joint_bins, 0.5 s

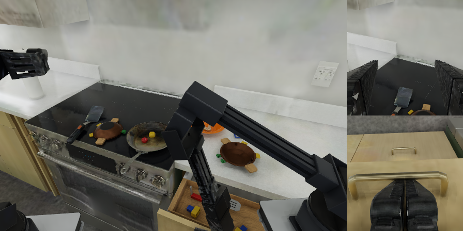R joints 65 65 46 -162 24 74, 101 -136 -112, 9 -3 -100, 47 88 2, 0. L joints 1 -55 66 3 -15 0, 302 310 463, 100 4 3, 4 -100 -1, 66. Camera -186 16 596, 84 -6 -54, -8 -100 0

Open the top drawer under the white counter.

137 128 127 119 124 146 0 128 128 128 128 128 128 255
